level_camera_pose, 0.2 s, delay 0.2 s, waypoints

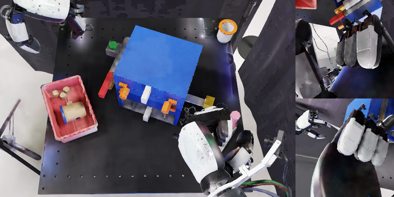R 164 548 189, 46 70 54, 76 0 -65, 55, tips 30 111 74, 32 30 81, 25 75 6, 39 75 -6, 52 74 -22. L -174 496 343, 9 93 -35, 92 6 39, 61, tips 21 -111 72, 20 -25 75, 23 -72 9, 39 -70 -3, 56 -67 -12. Camera 721, 1 92 40, 100 -1 0
R541637297546570554576500435055t500500500i500500500m500500500r500500500l500500500 L456624336509593465592506539061t500500500i500500500m500500500r500500500l500500500

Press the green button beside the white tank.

R541637298546571554576500435060t500499500i500501500 L456623336510593465592505540060t500501500
